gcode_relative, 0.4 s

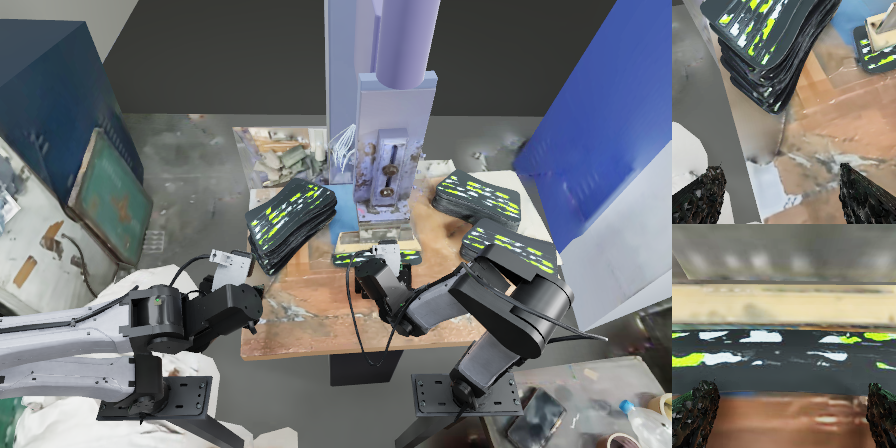R 282 -154 13, 82 3 -58, 4 -100 0, 80. L 168 124 149, 73 -20 -66, -27 -96 -1, 62. Camera -176 -43 853, 57 -1 -82, -1 -100 0

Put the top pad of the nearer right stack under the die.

T1 G91 G1 X2.4 Y0.5 Z1.1 A-0.2 B0.1 C-0.1 S79.7
T2 G91 G1 X0.0 Y0.0 Z0.0 A0.0 B0.0 C0.0 S61.1
